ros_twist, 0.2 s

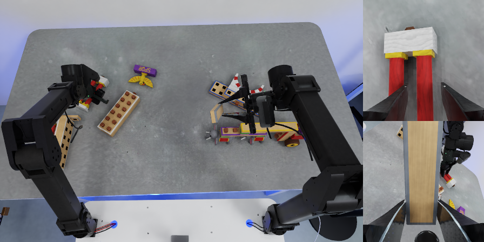R 314 -131 239, 0 94 -35, 81 20 55, 31. L 507 342 36, 54 -3 -84, -45 -85 -26, 37. Camera 5 -8 847, 41 0 -91, -1 -100 0

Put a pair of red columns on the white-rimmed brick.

right_twist: {linear: {x: 0.000, y: 0.000, z: 0.000}, angular: {x: 0.00, y: 0.00, z: 0.00}}
right_gripper: {position: 0.000}
left_twist: {linear: {x: 0.019, y: -0.001, z: -0.028}, angular: {x: 0.00, y: 0.00, z: 0.00}}
left_gripper: {position: 0.035}
